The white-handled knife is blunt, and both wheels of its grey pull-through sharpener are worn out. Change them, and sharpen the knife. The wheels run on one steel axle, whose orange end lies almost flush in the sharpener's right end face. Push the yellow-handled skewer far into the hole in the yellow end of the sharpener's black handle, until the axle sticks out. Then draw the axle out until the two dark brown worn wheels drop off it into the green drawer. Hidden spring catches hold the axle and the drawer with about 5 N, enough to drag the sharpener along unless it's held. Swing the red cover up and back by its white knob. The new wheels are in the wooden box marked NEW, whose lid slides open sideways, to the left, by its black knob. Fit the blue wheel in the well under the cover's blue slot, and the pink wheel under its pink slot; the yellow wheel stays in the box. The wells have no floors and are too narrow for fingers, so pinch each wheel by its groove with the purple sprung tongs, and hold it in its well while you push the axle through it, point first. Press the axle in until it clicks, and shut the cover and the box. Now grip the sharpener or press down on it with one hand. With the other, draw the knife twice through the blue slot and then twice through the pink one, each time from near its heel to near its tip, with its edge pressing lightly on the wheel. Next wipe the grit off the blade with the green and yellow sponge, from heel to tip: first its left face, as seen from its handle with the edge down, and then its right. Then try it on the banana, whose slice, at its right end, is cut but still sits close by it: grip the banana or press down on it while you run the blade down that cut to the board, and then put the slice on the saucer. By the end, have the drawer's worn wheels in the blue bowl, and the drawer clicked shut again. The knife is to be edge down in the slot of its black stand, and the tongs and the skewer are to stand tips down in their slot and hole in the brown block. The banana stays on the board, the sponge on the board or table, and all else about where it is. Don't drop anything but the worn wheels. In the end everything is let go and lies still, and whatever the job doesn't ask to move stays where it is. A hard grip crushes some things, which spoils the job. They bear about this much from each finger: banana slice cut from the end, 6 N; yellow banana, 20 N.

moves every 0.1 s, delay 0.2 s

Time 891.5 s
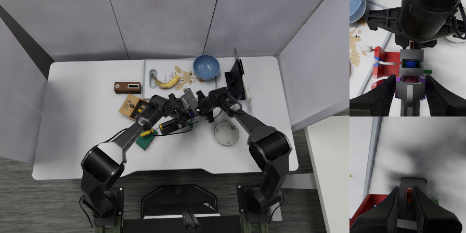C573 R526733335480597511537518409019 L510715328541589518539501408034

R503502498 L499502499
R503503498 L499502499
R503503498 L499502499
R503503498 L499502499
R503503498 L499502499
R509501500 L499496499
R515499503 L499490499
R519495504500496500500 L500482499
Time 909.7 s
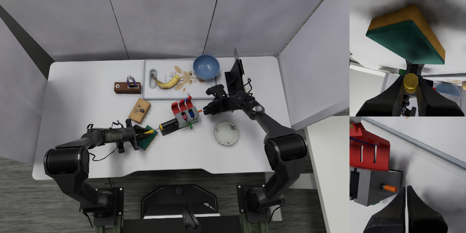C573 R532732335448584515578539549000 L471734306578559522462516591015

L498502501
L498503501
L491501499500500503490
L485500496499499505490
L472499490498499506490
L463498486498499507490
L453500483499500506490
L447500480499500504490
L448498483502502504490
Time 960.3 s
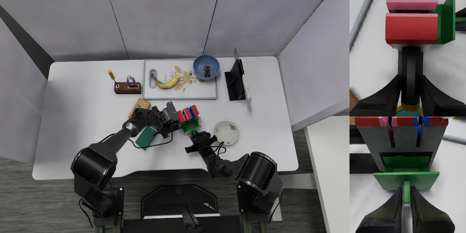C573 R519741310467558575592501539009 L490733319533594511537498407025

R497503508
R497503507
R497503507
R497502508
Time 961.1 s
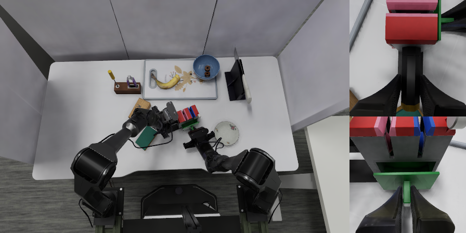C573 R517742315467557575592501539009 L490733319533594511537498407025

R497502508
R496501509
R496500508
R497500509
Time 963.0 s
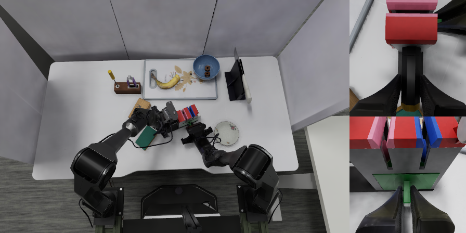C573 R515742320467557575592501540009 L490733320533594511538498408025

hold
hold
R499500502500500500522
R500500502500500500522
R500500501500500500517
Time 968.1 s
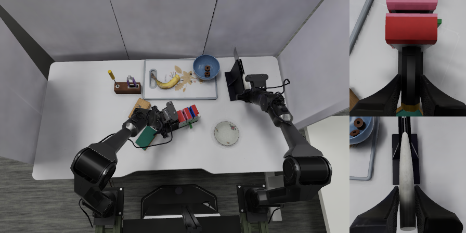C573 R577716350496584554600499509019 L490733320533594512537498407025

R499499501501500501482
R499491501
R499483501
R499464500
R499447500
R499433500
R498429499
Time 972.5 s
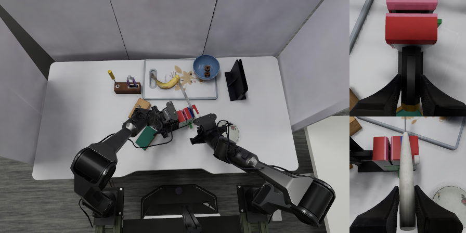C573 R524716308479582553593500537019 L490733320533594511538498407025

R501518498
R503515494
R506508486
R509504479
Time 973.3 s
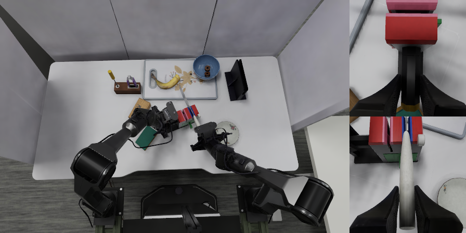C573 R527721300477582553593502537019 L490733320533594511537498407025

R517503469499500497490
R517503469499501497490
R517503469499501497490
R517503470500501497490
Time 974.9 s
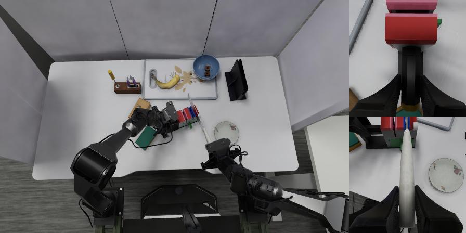C573 R531706291479582553593499537019 L490733320533594511537498407025

R482514543
R487511531
R493505517
R497501510
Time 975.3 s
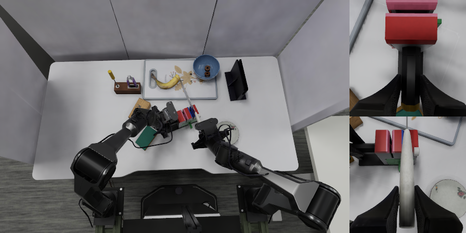C573 R525712305480583552592498538019 L490733320533594511537498407025

R499499505
R499498504
R499498504
R499498504
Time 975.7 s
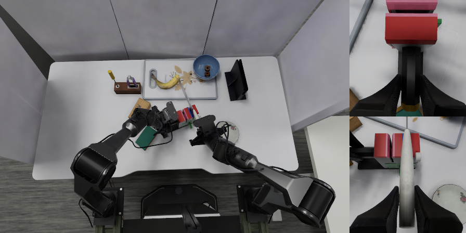C573 R524713307480583552592499538019 L490733320533594511537498407025

R500498504
R500498503
R500498503
R500498503
R500498503
R500498503
R499498503
R499499502
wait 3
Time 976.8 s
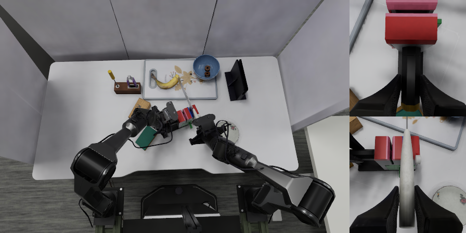C573 R524712308480583552592499538019 L490733320533594511537498407025

R501506500497500500490
R501512501494499498490
R500518501493498498490
R499521501494498498490
R499521501496499499490
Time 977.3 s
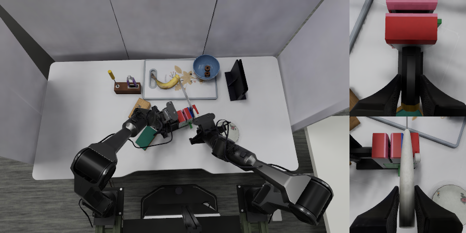C573 R524716308481586547592499539019 L490733320533594511537498407025

R499521501
R503515490
R508509480
R512504473
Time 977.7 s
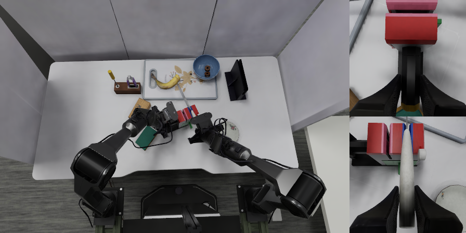C573 R524721309481587545592500539019 L490733320533594511537498407025

R515503468
R516504465
R517504464
R517504464498500497490
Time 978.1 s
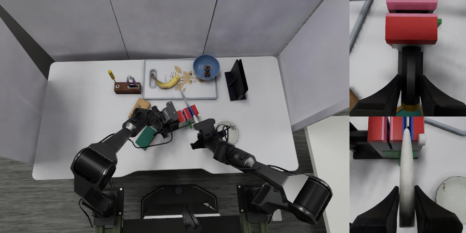C573 R526720301479586546592502539019 L490733320533594511537498407025

R518504463498500497490
R518505463499500497490
R518505463499499497490
R518506465499499497490
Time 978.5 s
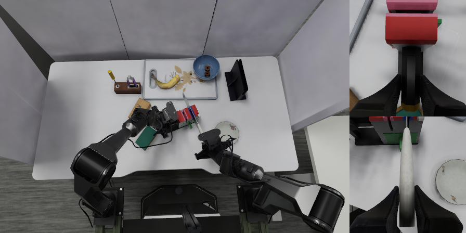C573 R531720290479587546592502538019 L490733320533594511537498407025

R518507466499499497490
R517505469500499497490
R516503472500499497490
R511485485500499497490
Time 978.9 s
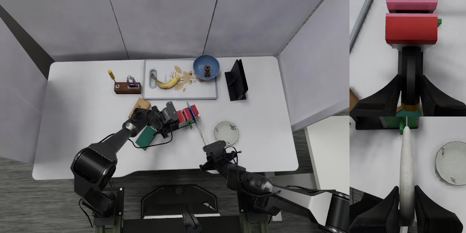C573 R535721281479587545592502538019 L490733320533594511537498407025

R507467497
R495458514
R486457526
R471473540
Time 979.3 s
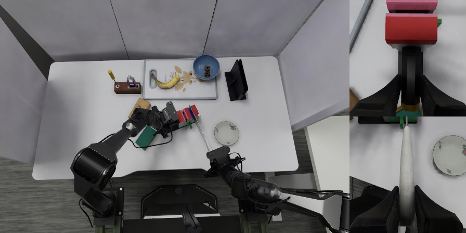C573 R535713278480587545592501539019 L490733320533594511537498407025

R461491549
R461508552500500498490
R464516552
R476517540
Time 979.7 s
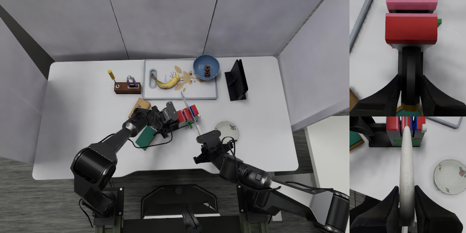C573 R522708295481587545592500539019 L490733320533594511537498407025

R485515530
R493508515
R497503507
R498500502
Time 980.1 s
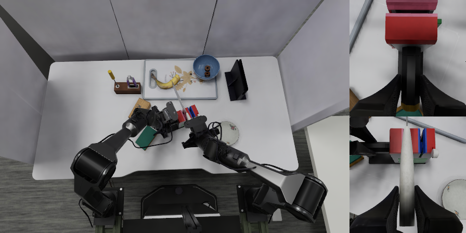C573 R517712304481588545592500539019 L490733320533594511537498407025

hold
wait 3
R499506500498500499490
R499512500496500498490
R500519500496499498490
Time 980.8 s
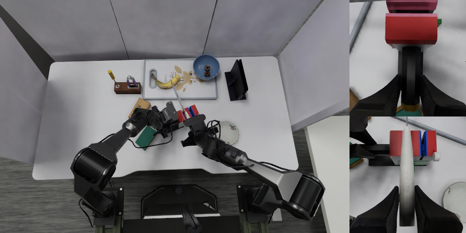C573 R516713305481588545592500539019 L490733320533594511537498407025

R500522500496500498490
R500522500
R501524499
R505517489
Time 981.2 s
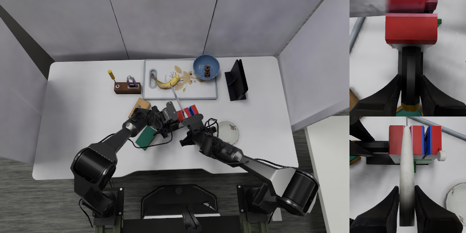C573 R515718305483589541592499540019 L490733320533594511537498407025

R509510480
R512504473
R515502467
R516503465
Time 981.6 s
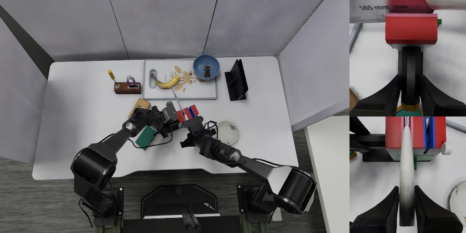C573 R517721303482589542592500539019 L490733320533594511537498407025

R517503465
R517503464498499497490
R517503464498499497490
R518504463498499497490
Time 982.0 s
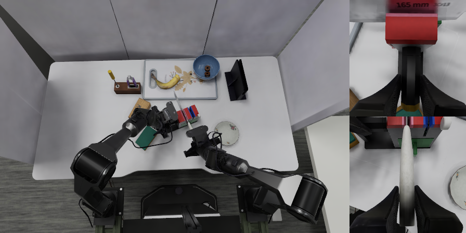C573 R520721293481589541592501538019 L490733319533594511537498407025

R518505463499499497490
R518506464499499497490
R518506465499499497490
R517505468500499497490
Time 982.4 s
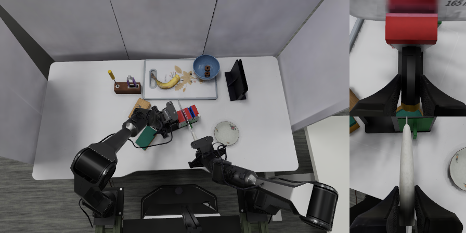C573 R525721282482590540592502538019 L490733319533594511537498407025

R516505470500499497490
R512487483500499497490
R508469495500499497490
R501457513501498497490
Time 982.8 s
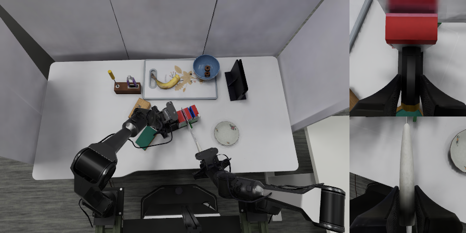C573 R528721274482590540592501538019 L490733319533594511537498407025

R495454526
R488471546
R484488560
R482508562499500497490
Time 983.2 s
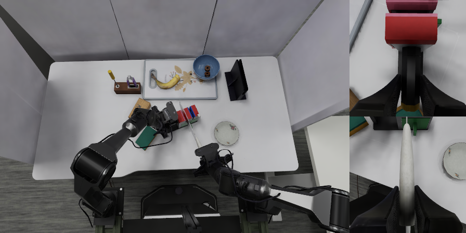C573 R524706284482589541592501539019 L490733319533594511537498407025

R480517559
R484518543
R488515530
R493508514
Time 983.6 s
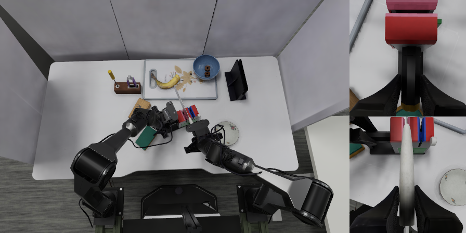C573 R518710301484590540592499539019 L490733319533594511537498407025

R497504506
hold
hold
hold
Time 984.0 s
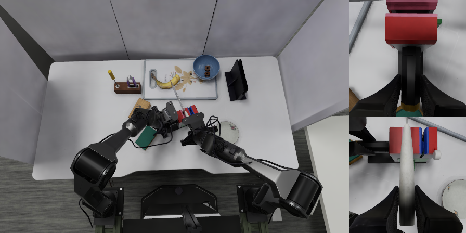C573 R516712304484590540592499540019 L490733319533594511537498407025

hold
R500506499
R500512498
R500519498
R502525498499501498490
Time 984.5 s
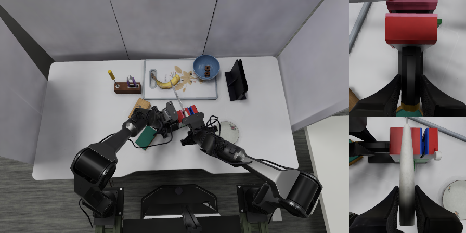C573 R516713305482590540592500540019 L490733319533594511537498407025

R502525499
R502524500
R504518493
R506513487499499499490
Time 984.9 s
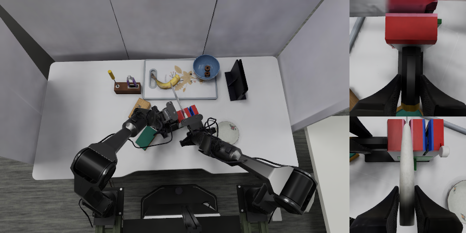C573 R516720305484591539592500539019 L490733319533594511537498407025

R510506479
R512502473498499498490
R514501468497500497490
R515501467497499496490
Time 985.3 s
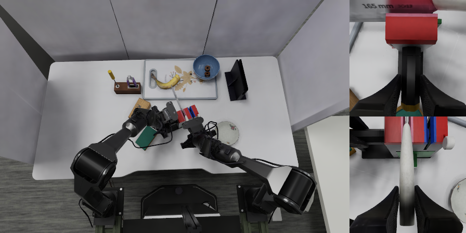C573 R518722300483590539592501539019 L490733319533594511537498407025

R517501465497500496490
R517501464496500496490
R517501463496500497490
R518501463497499497490
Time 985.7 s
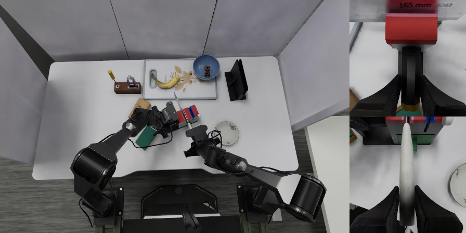C573 R521721292484591538592501539019 L490733319533594511537498407025

R518503463497499497490
R518504464498500497490
R517506465498500497490
R517508466499499497490
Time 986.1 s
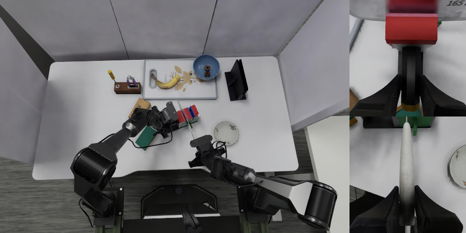C573 R525721282484592536592501538019 L490733319533594511537498407025

R515498474500499496490
R513487481500498496490
R510469489500498497490 L500500500500500500540
R507455494 L500500501500500500540
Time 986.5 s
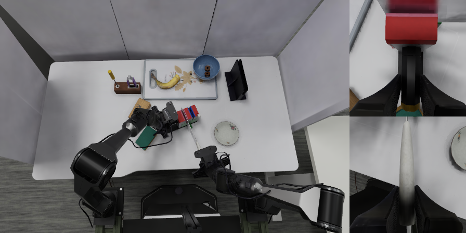C573 R528720273485593535592500538019 L490733319533594511537498407025

R506447497 L500500501500500500533
R507446498501499497490 L500497502501500499513
R511459505503494496490 L498489501
R513472511506490495490 L496483501
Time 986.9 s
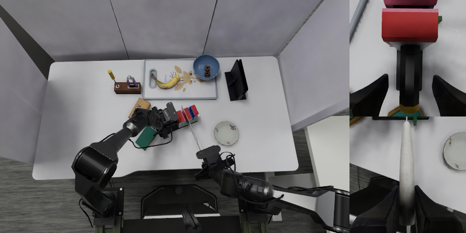C573 R528704273484592535592501539019 L489735319532594510537497407063

R515488519510484495490 L489471498501497500519
R516497524513481494490 L482461495501495500519
R518504528516478493490 L466470489500484502510
R517508528517476492490 L454484483498474504500
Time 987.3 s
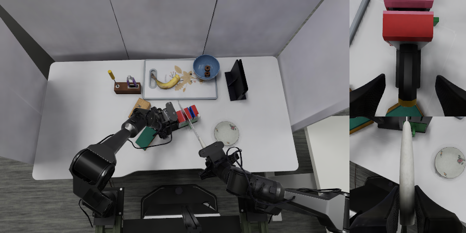C573 R531698278481589541584493555019 L486728317531594510541497409081

R517510526517476491490 L446498477497465504500
R517510524518476490490 L444504477498461504500
R516509520518476490490 L457511485501467502500
R516509518517477489490 L470516494503474501500
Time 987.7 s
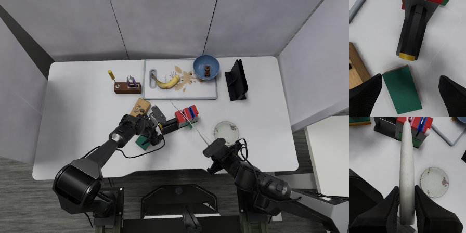C573 R536701285477584549568478570019 L471729307521597512566495425082

R512506513514481491490 L486516504504486499500
R509504509511486493490 L496513510505493498500
R505502504507492497490 L501506511504498498500
R503500502504496499490 L501500508503499499500
